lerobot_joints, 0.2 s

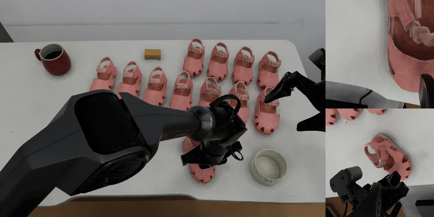R joints -14 94 -44 38 53 -11, 270 -256 226, 10 47 -88, -45 -76 -46, 96. L joints -61 144 -97 2 46 -77, 213 -97 70, 1 -2 -100, 22 -98 3, 16. Camera -8 24 712, 52 -1 -86, -3 -100 0
{"right_j1.pos": -14.2, "right_j2.pos": 94.4, "right_j3.pos": -44.3, "right_j4.pos": 37.8, "right_j5.pos": 52.7, "right_j6.pos": -10.9, "right_grip.pos": 96, "left_j1.pos": -61.3, "left_j2.pos": 143.8, "left_j3.pos": -96.8, "left_j4.pos": 1.7, "left_j5.pos": 46.2, "left_j6.pos": -76.5, "left_grip.pos": 16}

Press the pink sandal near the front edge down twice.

{"right_j1.pos": -14.2, "right_j2.pos": 94.4, "right_j3.pos": -44.3, "right_j4.pos": 37.8, "right_j5.pos": 52.7, "right_j6.pos": -10.9, "right_grip.pos": 97, "left_j1.pos": -60.8, "left_j2.pos": 145.0, "left_j3.pos": -97.8, "left_j4.pos": 1.4, "left_j5.pos": 47.4, "left_j6.pos": -76.0, "left_grip.pos": 16}
